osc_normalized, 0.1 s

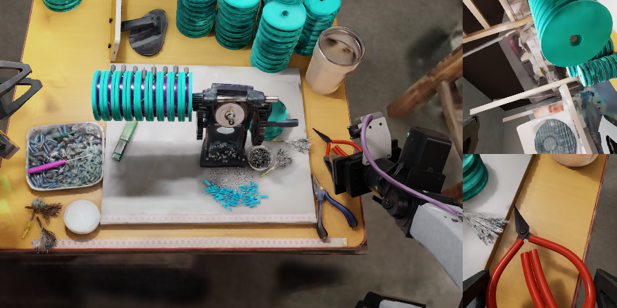R 306 -313 56, 65 24 -73, 32 -95 -3, 75. L 350 212 225, 39 -92 -1, 29 13 -95, 89. Camera -4 -5 838, 37 -11 -92, -3 -99 11

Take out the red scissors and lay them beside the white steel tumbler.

[0.041, -0.004, -0.024, 0.008, -0.028, -0.028, -0.53, 0.000, 0.000, 0.000, 0.000, 0.000, 0.000, -1.00]
